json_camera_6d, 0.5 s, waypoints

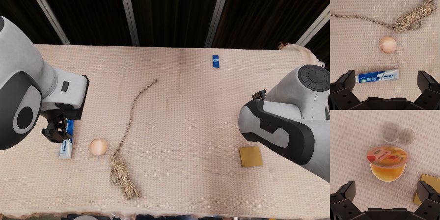R 336 26 766, 8 29 96, 34 89 -29, 85. L -245 25 576, -2 39 92, -7 92 -39, 85. Camera 841, 1 -37 -93
{"right": {"position": [0.336, 0.026, 0.766], "rotation": [0.936, -0.352, 0.031, 0.345, 0.892, -0.294], "gripper": 0.085}, "left": {"position": [-0.245, 0.025, 0.576], "rotation": [0.997, 0.075, -0.012, -0.074, 0.917, -0.393], "gripper": 0.085}}

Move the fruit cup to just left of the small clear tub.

{"right": {"position": [0.324, 0.034, 0.772], "rotation": [0.943, -0.325, 0.070, 0.330, 0.890, -0.316], "gripper": 0.085}, "left": {"position": [-0.245, 0.025, 0.576], "rotation": [0.997, 0.075, -0.012, -0.074, 0.917, -0.393], "gripper": 0.085}}
